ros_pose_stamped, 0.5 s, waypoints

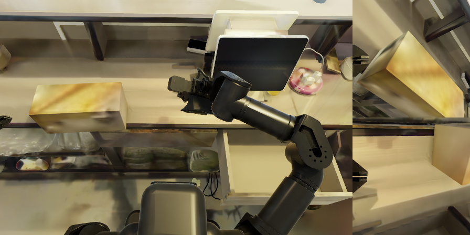R 554 -45 196, 47 44 -77, 88 -16 44, 0. L 433 615 197, 71 -42 -57, -66 -68 -32, 0. Camera -2 2 958, 51 -3 -86, -1 -100 2
right_pose: {position: {x: 0.5537, y: -0.0448, z: 0.1964}, orientation: {x: 0.681, y: 0.648, z: 0.340, w: 0.002}}
right_gripper: {position: 0.0000}
left_pose: {position: {x: 0.4333, y: 0.6151, z: 0.1969}, orientation: {x: 0.789, y: -0.401, z: 0.464, w: 0.032}}
left_gripper: {position: 0.0000}

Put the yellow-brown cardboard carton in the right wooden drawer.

right_pose: {position: {x: 0.5728, y: 0.1439, z: 0.1915}, orientation: {x: 0.601, y: 0.665, z: 0.437, w: -0.078}}
left_pose: {position: {x: 0.5275, y: 0.6180, z: 0.1843}, orientation: {x: 0.781, y: -0.422, z: 0.460, w: 0.018}}
